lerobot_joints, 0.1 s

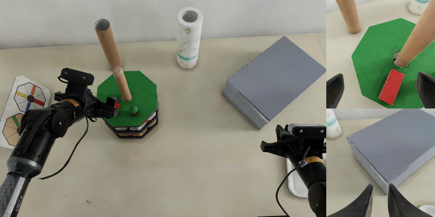R joints 0 48 -26 4 19 -1, 265 -306 211, 81 -3 -59, -6 -100 -4, 17. L joints -12 82 -64 -12 37 16, 377 197 241, 60 -23 -77, -35 -94 2, 85. Camera 70 22 865, 39 0 -92, -5 -100 -2
{"right_j1.pos": -0.4, "right_j2.pos": 48.4, "right_j3.pos": -25.9, "right_j4.pos": 4.5, "right_j5.pos": 18.7, "right_j6.pos": -1.2, "right_grip.pos": 17, "left_j1.pos": -11.9, "left_j2.pos": 82.0, "left_j3.pos": -63.7, "left_j4.pos": -12.4, "left_j5.pos": 37.2, "left_j6.pos": 16.4, "left_grip.pos": 85}

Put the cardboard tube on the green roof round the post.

{"right_j1.pos": -0.4, "right_j2.pos": 48.4, "right_j3.pos": -25.9, "right_j4.pos": 4.5, "right_j5.pos": 18.7, "right_j6.pos": -1.2, "right_grip.pos": 17, "left_j1.pos": 0.1, "left_j2.pos": 95.1, "left_j3.pos": -73.3, "left_j4.pos": -33.7, "left_j5.pos": 41.8, "left_j6.pos": 45.4, "left_grip.pos": 85}
